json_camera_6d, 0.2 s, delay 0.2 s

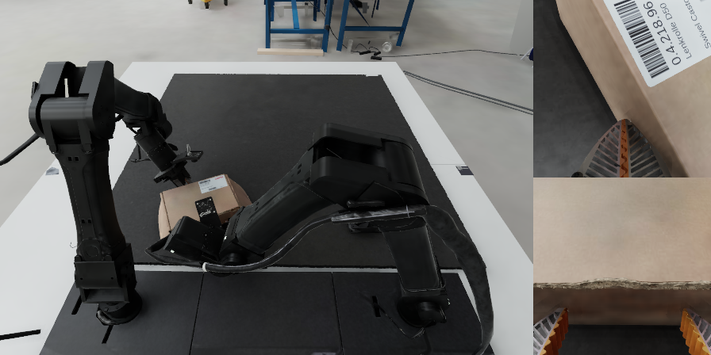R -128 125 682, -27 -11 96, 93 -30 23, 70. L -202 34 775, 52 76 38, -14 52 -84, 0. Camera 626, -1 -70 -71
{"right": {"position": [-0.128, 0.125, 0.682], "rotation": [-0.261, -0.949, -0.178, 0.926, -0.299, 0.230], "gripper": 0.070}, "left": {"position": [-0.202, 0.034, 0.775], "rotation": [0.842, -0.389, -0.374, -0.136, 0.518, -0.845], "gripper": 0.000}}

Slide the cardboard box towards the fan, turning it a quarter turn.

{"right": {"position": [-0.133, 0.099, 0.676], "rotation": [-0.226, -0.951, -0.210, 0.920, -0.280, 0.276], "gripper": 0.070}, "left": {"position": [-0.194, 0.038, 0.747], "rotation": [0.828, -0.433, -0.355, -0.143, 0.448, -0.882], "gripper": 0.000}}
